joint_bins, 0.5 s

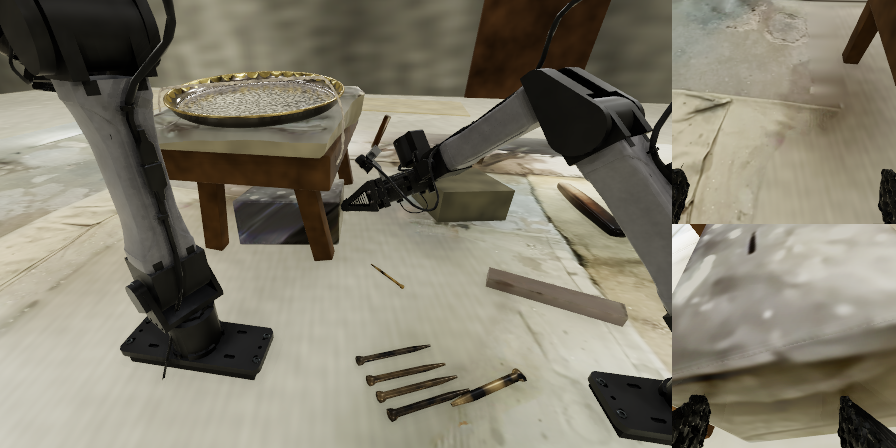R joints 37 139 97 -1 -59 -12, 360 143 73, -21 91 -36, 91 4 -41, 65. L joints 63 91 94 -59 48 48, 274 586 312, 83 1 -56, 0 -100 -1, 94. Camera -254 80 385, 85 12 -51, 15 -99 1

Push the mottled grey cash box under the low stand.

132 134 134 136 131 139 175 128 128 128 128 128 128 255
